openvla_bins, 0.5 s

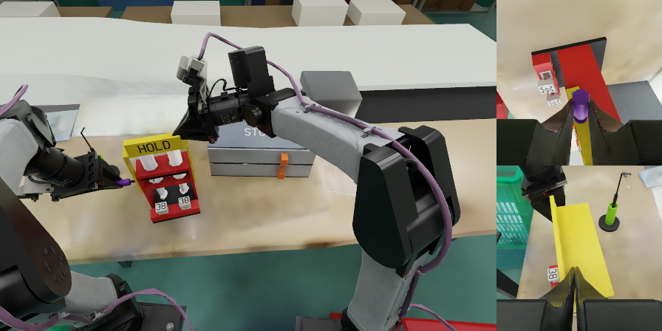R -149 -66 541, -98 18 9, -8 -76 64, 0. L -308 42 597, 10 37 92, -23 -90 38, 14. Camera 628, 2 -64 -77

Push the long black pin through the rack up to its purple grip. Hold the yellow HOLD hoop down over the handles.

128 128 128 128 128 128 0 136 126 130 124 131 130 0
